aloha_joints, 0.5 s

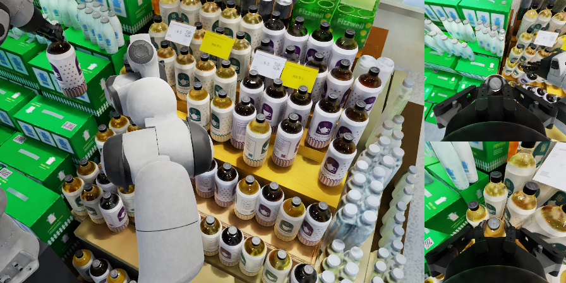R joints 37 52 3 -69 -6 166 -41, 703 276 220, 54 45 -71, 64 -77 0, 45. L joints 11 -31 3 -143 3 147 -47, 497 434 425, 56 14 -82, 25 -97 0, 28. Camera -91 -405 996, 58 30 -76, 46 -89 1
[0.197, -0.535, 0.058, -2.489, 0.053, 2.563, -0.816, 0.33, 0.654, 0.905, 0.048, -1.212, -0.101, 2.897, -0.721, 0.53]

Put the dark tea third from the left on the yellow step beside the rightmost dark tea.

[0.197, -0.535, 0.058, -2.489, 0.053, 2.563, -0.816, 0.00, 0.614, 0.594, 0.074, -1.579, -0.101, 2.828, -0.718, 0.62]
